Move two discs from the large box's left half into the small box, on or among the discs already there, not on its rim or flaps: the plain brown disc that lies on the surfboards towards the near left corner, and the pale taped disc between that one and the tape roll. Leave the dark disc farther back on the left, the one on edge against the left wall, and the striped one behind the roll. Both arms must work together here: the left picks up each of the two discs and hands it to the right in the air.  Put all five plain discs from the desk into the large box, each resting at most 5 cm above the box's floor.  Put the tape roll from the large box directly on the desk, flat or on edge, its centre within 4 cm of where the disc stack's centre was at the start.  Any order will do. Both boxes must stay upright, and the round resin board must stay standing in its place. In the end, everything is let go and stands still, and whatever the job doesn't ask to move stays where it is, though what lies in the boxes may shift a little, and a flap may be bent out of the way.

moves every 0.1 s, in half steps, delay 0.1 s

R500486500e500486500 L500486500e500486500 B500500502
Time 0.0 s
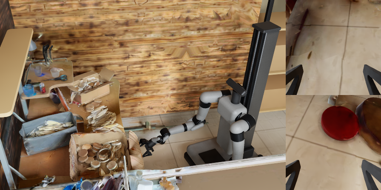C535 R493951710425563481461480590089e607900746 L546952581434564462465519592089e653901634

R499470502e500472500 L499470497e500472500
R499460502e500460500 L499456497e500460500
R499456502e500456500 L498452499e500456500
R499456502e500456500 L499452497e500456500
R499456502e500456500 L499452497e500456500
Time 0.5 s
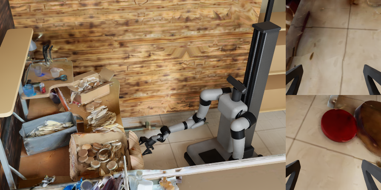C535 R493945710425563481461480590089e607895746 L546946581434564462465519592090e653895634

R499456502e500456500 L498452499e500456500
R499456502e500456500 L499452497e500456500
R499456502e500456500 L499454497e500456500
R499454502e500456500 L498452499e500456500
R500454500e500456500 L499452497e500456500
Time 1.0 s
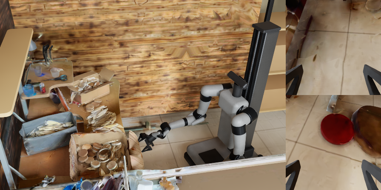C535 R493936710425563481461480590089e607886746 L546937581434564462465519592090e653886634

R500456500e500456500 L498452499e500456500
R499458502e500456500 L499452497e500456500
R499458502e500456500 L499452497e500456500
R500456500e500456500 L498452499e500456500
R500454500e500456500 L499454497e500456500
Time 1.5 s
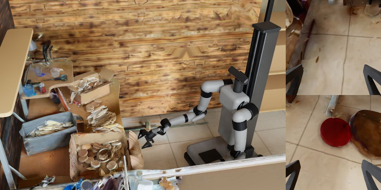C535 R493928710425563481461480590089e607878746 L546929581434564462465519592090e653878634

R500454500e500456500 L499452497e500456500
R500456500e500456500 L498452499e500456500
R499456502e500456500 L499452497e500456500
R499456502e500456500 L498452499e500456500
R500456500e500456500 L498452499e500456500
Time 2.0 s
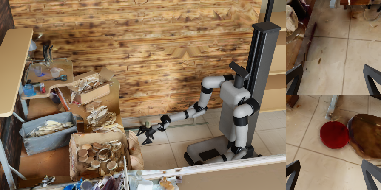C535 R493918710425563481461480590089e607868746 L546920581434564462465519592090e653869634

R500456500e500456500 L499452497e500456500
R499456502e500456500 L498452499e500456500
R499456502e500456500 L499454497e500456500
R500456500e500456500 L499452497e500456500
R500456500e500456500 L498452499e500456500
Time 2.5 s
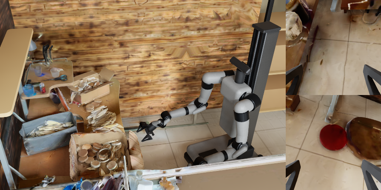C535 R493910710425563481461480590089e607860746 L546911581434564462465519592090e653860634

R500456500e500456500 L498452499e500456500
R500456500e500456500 L499452497e500456500
R499456502e500456500 L498452499e500456500
R499456502e500456500 L499452497e500456500
R500456500e500456500 L498452499e500456500
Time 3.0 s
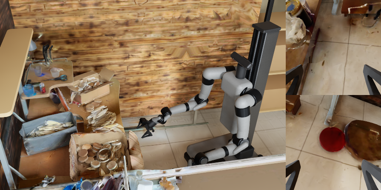C535 R493901710425563481461480590089e607851746 L546902581434564462465519592089e653851634

R500456500e500456500 L499452497e500456500
R499456502e500456500 L499454497e500456500
R500456500e500456500 L499452497e500456500
R500456500e500456500 L498452499e500456500
R500456500e500456500 L498452499e500456500
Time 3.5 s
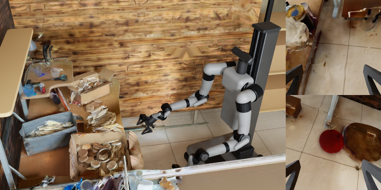C535 R493893710425563481461480590089e607843746 L546894581434564462465519592089e653843634

R499456502e500456500 L498452499e500456500
R499456502e500456500 L498452499e500456500
R500456500e500456500 L498452499e500456500
R500456500e500456500 L498452499e500456500
R500456500e500456500 L499454497e500456500
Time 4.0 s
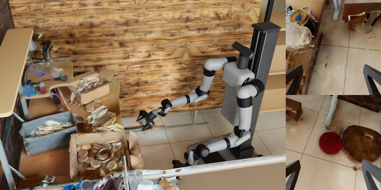C535 R493883710425563481461480590089e607833746 L546885581434564462465519592089e653834634

R500456500e500456500 L499454497e500456500
R500456500e500456500 L501456498e500456500
R499456502e500456500 L500456500e500456500
R500456500e500456500 L500456500e500456500
R500456500e500456500 L501456498e500456500
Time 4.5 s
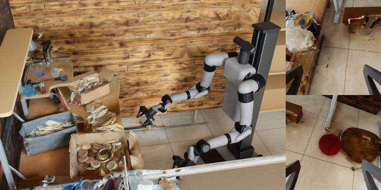C535 R493875710425563481461480590089e607825746 L546876581434564462465519592089e653825634

R500456500e500456500 L500456500e500456500
R499456502e500456500 L500456500e500456500
R499456502e500456500 L501456498e500456500
R500456500e500456500 L501456498e500456500
R500456500e500456500 L501456498e500456500
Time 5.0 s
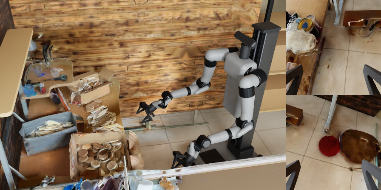C535 R493866710425563481461480590089e607816746 L546867581434564462465519592089e653816634

R500456500e500456500 L501456498e500456500
R500456500e500456500 L501456498e500456500
R500456500e500456500 L498456499e500456500
R500456500e500456500 L500456500e500456500
R500456500e500456500 L500456500e500456500
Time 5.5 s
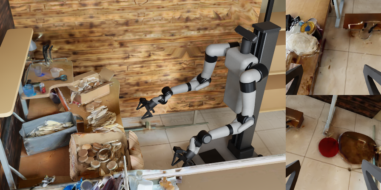C535 R493857710425563481461480590089e607807746 L546858581434564462465519592089e653808634

R500456500e500456500 L500456500e500456500
R499468502e500468500 L500468500e500468500
R500482500e500482500 L500482500e500482500
R500492500e500492500 L501492498e500492500
Re500496500 L500498500e498496499
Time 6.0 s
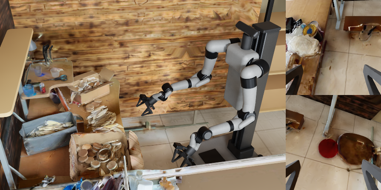C535 R493851710425563481461480590089e607801746 L546852581434564461465519592089e653801634

Re500496500 Le497496501
Re500496500 Le499496502
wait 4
R500486500e500484500 L500484500e500484500
R500472500e500470500 L500470500e500470500
R500460500e500460500 L500460500e500460500
R500458500e500456500 L500456500e500456500
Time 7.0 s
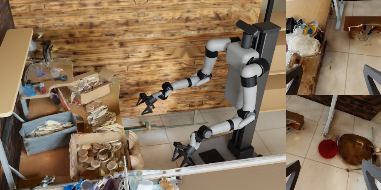C535 R493848710424563481461479590089e607798746 L546849581434564461465519592089e653799634

R500458500e500456500 L500456500e500456500
R500458500e500456500 L500456500e500456500
R500458500e500456500 L500456500e500456500
R500458500e500456500 L498456499e500456500
R500458500e500456500 L500456500e500456500
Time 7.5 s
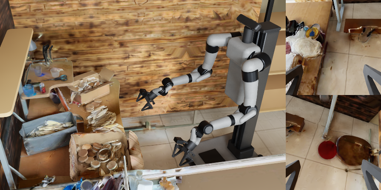C535 R493839710424563481461479590089e607790746 L546840581434564461465519592089e653790634

R500456500e500456500 L500456500e500456500
R501456498e500456500 L500456500e500456500
R500456500e500456500 L500456500e500456500
R501458498e500456500 L500456500e500456500
R500458500e500456500 L500456500e500456500
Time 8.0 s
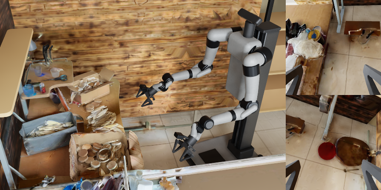C535 R493830710424563481461479590089e607781746 L546832581434564461465519592089e653781634

R501458498e500456500 L500456500e500456500
R503472499e500470500 L498470499e500470500
R503486499e500484500 L497484501e500484500
R503496499e500496500 L500494500e500496500
Re500498500 Le500498500
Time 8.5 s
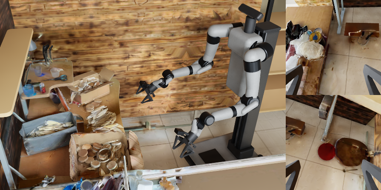C535 R493824710424563481461479590089e607775746 L546826581434564461465519592089e653775634

Re500498500 Le500498500
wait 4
R508492501502496496476 L502492505501502498500
R516484504506494491476 L506486511501506498500
R536460508512486481486 L517470526502514494476
R555444509517480474500 L528466542505522489476
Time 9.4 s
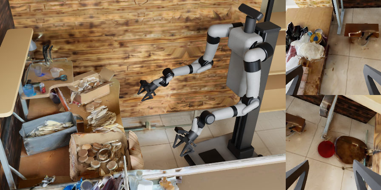C535 R496822711428567481457479588063e607773749 L547822581433565463467519592084e655775632

R565424516521474470500 L536454554504528484487
R573422521526470463500 L542446556503530482500
R572408521528468464500 L542442560503532482500
R569402522527468466500 L543442559505532483500
R571404522527468466500 L545444559505532483500
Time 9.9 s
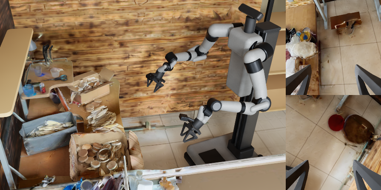C535 R515806714458589483431481570064e599760766 L555808594435574481492518598064e666771623

R570406524528470464500 L545442559503532482500
R567408532526470468500 L544438557503532482500
R560404548528472473500e459300537 L541434553502532484500
R555414566525474480500 L538428550502530486500
R554426568519474484500 L540430549502530486500
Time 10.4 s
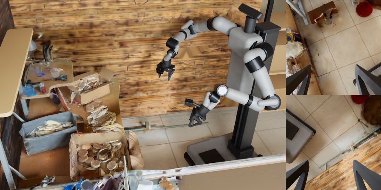C535 R537788720494600497410496544064e586722779 L566794610445583502522512597064e672758610

R556444586517472490500 L540430551502532484500e503396430
R559456593514472493500 L540430549502532484500e499352418
R557466610511474500500 L538428535497528486500
R559480619510474502500e618392540 L535432536496528488500
R568488630510474502500 L529444534497524490500e496354472
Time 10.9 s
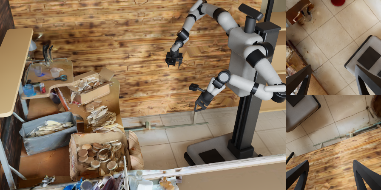C535 R555780741503600508402501519064e601690788 L577779625460589520548502588064e672732595

R560482628509474504500 L521446522497518492500
R551478623508474506500 L512460513498512495500
R567490625509476499500 L509476515502508496500e497452501
R560492607507480499500 L506490507
R550494590507484499500 L500492500
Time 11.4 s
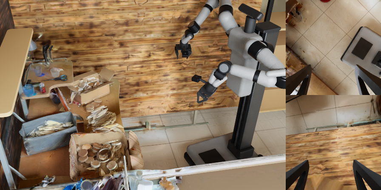C535 R569779768499599514400499497064e629671790 L581770630468592524558499581064e671711592

R530496560506490500500e554492494 L496496498
R519496544506494502500e541504500 Le501474503
R496492516501494503500 L498496499e501474503
R488490504 L496492494
R494494504 L495492496
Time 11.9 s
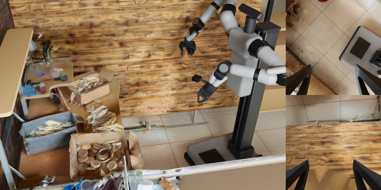C535 R578779781499599516401501489064e642668788 L581770630468592525559499581064e671708593

R495496502 L503502503
R495496502 L503504503
R495496502
R496496500
R497496501
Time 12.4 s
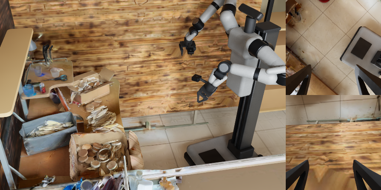C535 R578779781499599516401501489064e642668788 L582770630468592525559499581064e671707592

R497496501
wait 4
B505500503
B510499505
B515499507
B518499508
B519498508
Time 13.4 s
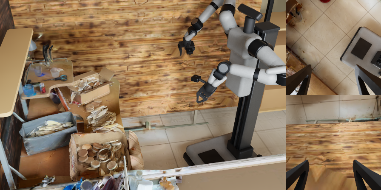C535 R575778780499599517401501487064e640668787 L580770629468592524558499581064e670707592

B519498508
B519498508
B519498507
B519498508
B520498508
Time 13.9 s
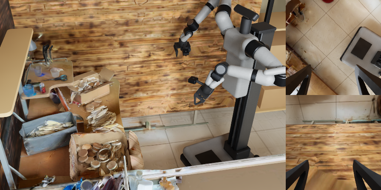C535 R567778776498599517401501485064e632668785 L576770625468592524556499583064e667707590

B520498508
B520498508
B519498508
B519498508
B519498508
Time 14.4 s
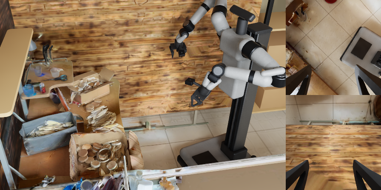C535 R560778772498599517401501483064e625668782 L572770621467592523555499584064e663707588

B519498508
B519497508
B519497508
B519497507
B519498507
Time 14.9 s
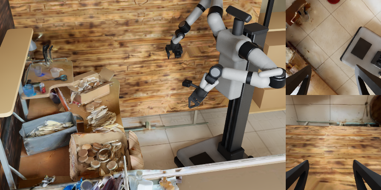C535 R552778768498599517402501481064e616668779 L567770617467592522553499585064e659707586

B519498508
B519498508
B520498508
B520498508
B520498508
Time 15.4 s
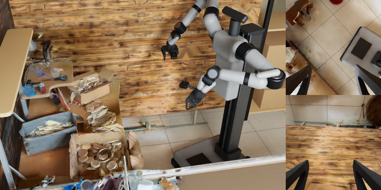C535 R545778764497599517402501479064e609668776 L563770613466592522551499586064e656707584

B519498508
B519499508
B519499508
B519499508
B519499508
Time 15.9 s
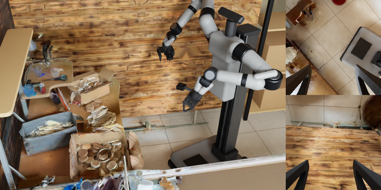C535 R537778759497599516403501477064e601668773 L559770609466592521549499587064e652707582

B519499508
B519499508
B520499507
B520499507
B520500508
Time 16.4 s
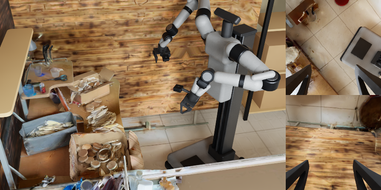C535 R530778755497599516403501475064e593668770 L555770606465592520547499588064e649707580

B520500508
B519500508
B519500508
B519499508
B519499508
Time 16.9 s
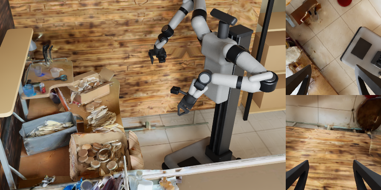C535 R523778750496599516404501473064e586668767 L551770601465592519546499589064e645707578

B520499508
B520499508
B520500508
B520500508
B519500508
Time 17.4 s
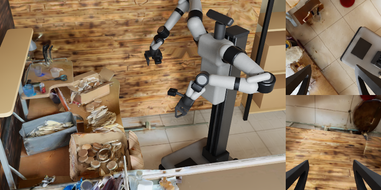C535 R516778745496599516404501471064e578668763 L547770597464592519544499590064e642707576

B519500508
B519499507
B519499507
B519499508
B520499508
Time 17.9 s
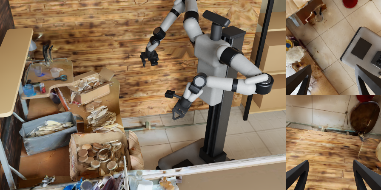C535 R510778741496599516405501469064e572668760 L543770593464592518542499591064e639707574

B520500508
B520500508
B520500508
B519500508
B519499508
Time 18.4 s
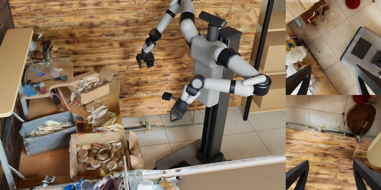C535 R502778735495599516406501467064e564668755 L539770588464592517540499592064e635707571

B519499508
B519499508
B520499508
B520500508
B520500508
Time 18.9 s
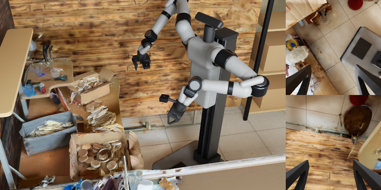C535 R496778729495599516406501465064e557668751 L536770584463592516538499593064e632707568

B519500508
B519499508
B519499508
B519499507
B520499507
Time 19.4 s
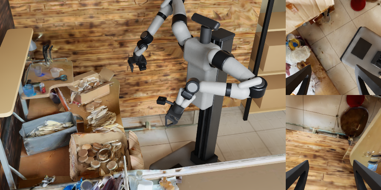C535 R489778724495599516407501463064e550668747 L532770579463592516536499593064e629707566

B520499508
B520500508
B520500508
B519500508
B519499508
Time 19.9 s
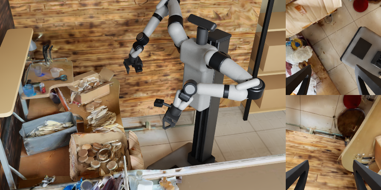C535 R482778718494599516408501461064e543668743 L529770574463592515534499594064e625707563

B519499508
B519499508
B520499508
B520499508
B520500508
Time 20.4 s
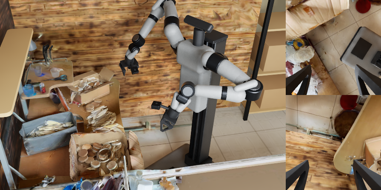C535 R476778713494599516409501459064e536668738 L525770570462592514532499595064e622707561

B520500508
B520500507
B519499507
B519499508
B519499508
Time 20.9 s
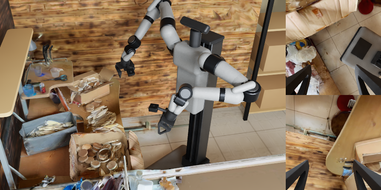C535 R471778707494599515410501457064e530668734 L522770565462592513530499595064e620707558

B519499508
B520499508
B520499508
B520500508
B520500508
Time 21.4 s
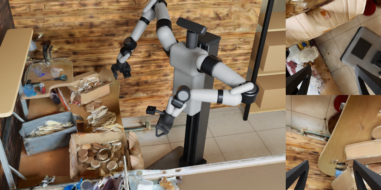C535 R464778701493599515411501455064e522668729 L519770560462592512528499596064e616707555

B520500508
B519499508
B519499507
B519499507
B519499508
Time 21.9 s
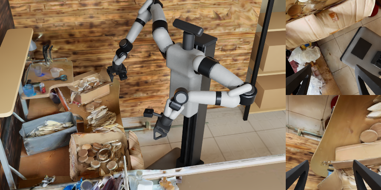C535 R458778695493599515412501453064e516668724 L516770555462592512526499597064e614707552

B520499508
B520499508
B520499508
B520500508
B520500508
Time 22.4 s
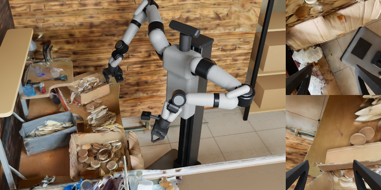C535 R452778688493599515413501451064e509668719 L513770550461592511524499597064e610707549

B519500508
B519499508
B519499508
B519499507
B520499508
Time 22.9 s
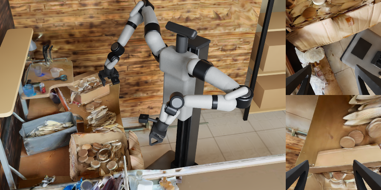C535 R447778683492599515414501450064e504668714 L511770545461592510522499598064e608707547

B520499508
B520499508
B520499508
B520499508
B519499508
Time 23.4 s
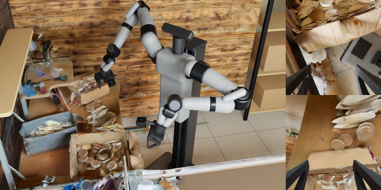C535 R441778675492599515415501448064e497668709 L508770540461592509520499598064e605707543

B519499508
B519500507
B520500508
B520500508
B520499508
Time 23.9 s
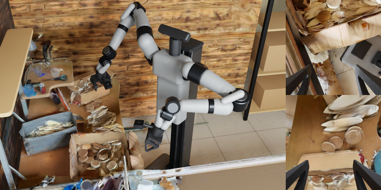C535 R436778670492599515416501446064e491668704 L505770535461592508518499598064e602707540

B520499508
B519499508
B519499508
B519499508
B520499507
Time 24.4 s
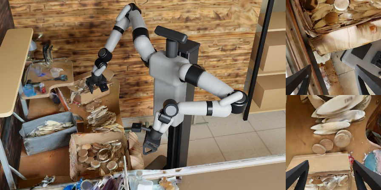C535 R430778662491599514417501444064e484668698 L503770529460592507515499599064e600707537

B520499507
B515499505
B510500503
B505500502
hold
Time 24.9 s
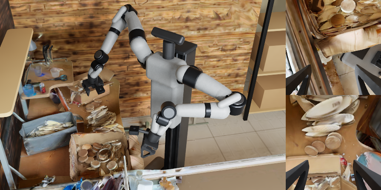C535 R426778657491599514418501443064e480668693 L500770525460592507514499599064e597707534

hold
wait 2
R499504506503500503500
R500508510505500506500
R501522523515496511500
R509534529520494515500
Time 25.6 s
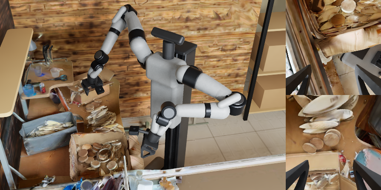C535 R424778659487598517418499443064e478668693 L500770525460592507514499599064e597707534

R511546538528492518500e461524493
R509550542531492521500e448536491
R507550536529490523500
R493544539529488525500
R506546545529490520500
